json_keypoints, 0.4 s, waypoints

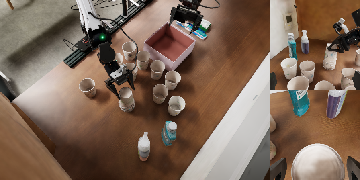R 395 -408 133, 78 -19 -59, -24 -97 0, 69. L 406 -70 250, 25 -97 -1, -97 -25 2, 92. Camera 665 -661 871, -30 35 -89, 76 65 0
{"right": {"points": [301.1, -384.4, 203.8, 405.6, -364.5, 132.8, 384.4, -450.6, 132.8]}, "left": {"points": [376.8, 46.2, 251.6, 352.2, -83.8, 251.3, 460.3, -56.4, 248.7]}}

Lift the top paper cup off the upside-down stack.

{"right": {"points": [301.1, -384.4, 203.8, 403.5, -373.3, 132.8, 386.6, -441.8, 132.8]}, "left": {"points": [376.8, 46.3, 251.7, 352.0, -83.8, 251.3, 460.6, -56.2, 248.8]}}
